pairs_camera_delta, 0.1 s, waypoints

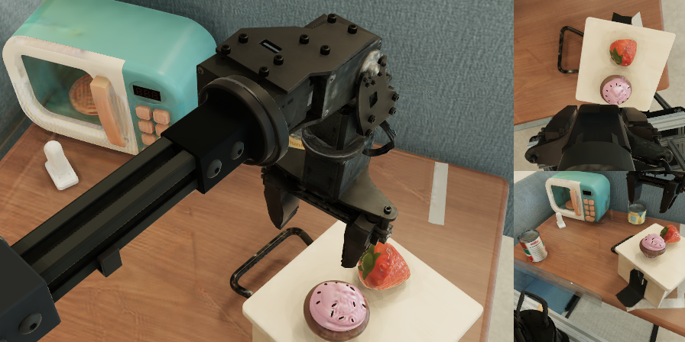R 45 41 460, -2 65 76, 82 45 -36, 48. Camera 596, 0 -64 -77

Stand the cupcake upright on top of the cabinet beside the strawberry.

done
